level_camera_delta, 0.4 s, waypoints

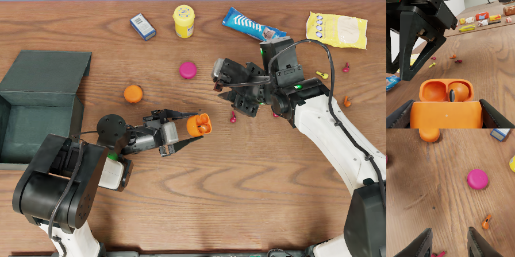R 77 749 355, -59 72 36, 34 -19 92, 29. L 8 759 269, 97 1 24, 23 25 -94, 49. Camera 906, 1 94 33, 100 -1 0

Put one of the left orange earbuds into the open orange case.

R523566562491568521501 L500500500500500500489
